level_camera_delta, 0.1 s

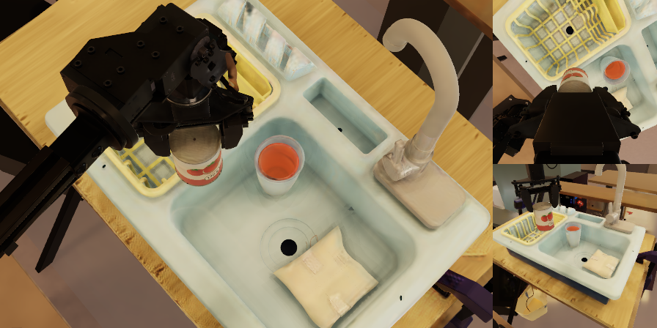R -45 552 248, -1 100 0, 99 1 13, 45. Camera 733, 0 93 37, 100 0 0

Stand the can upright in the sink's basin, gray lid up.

R533538472500497501455
